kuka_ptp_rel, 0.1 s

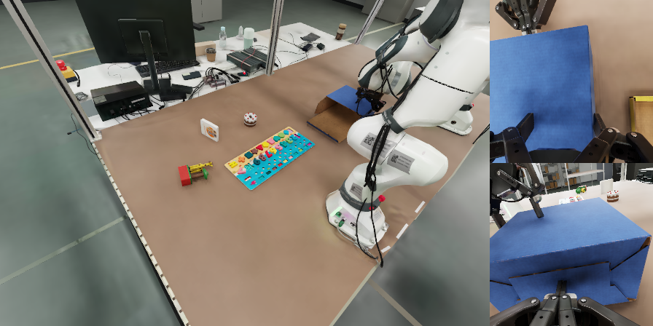R joints 10 21 17 -140 101 126 -152, 365 -138 69, -5 90 -44, 99 -2 -15, 0. L joints -84 14 21 -135 -3 168 30, 287 -3 120, 20 -27 -94, -98 -1 -21, 81. Camera -58 1153 752, 48 -46 -75, -63 -77 8

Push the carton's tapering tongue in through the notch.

R: PTP_REL {A1 0.27, A2 0.51, A3 0.31, A4 0.47, A5 0.56, A6 0.29, A7 -0.18}
L: GRIP(80.2)
